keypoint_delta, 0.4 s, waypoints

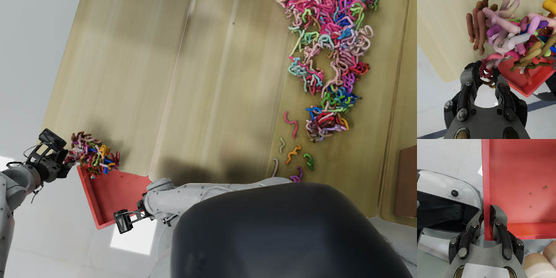R -218 1090 -67, -39 91 -17, -38 1 92, 13. L -447 976 91, 27 87 41, 84 -1 -54, 22. Camera 1025, 0 99 16, 100 0 0

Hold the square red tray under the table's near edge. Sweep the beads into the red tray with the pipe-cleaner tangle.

R500500499495500514505500490 L484495534477499518514498493
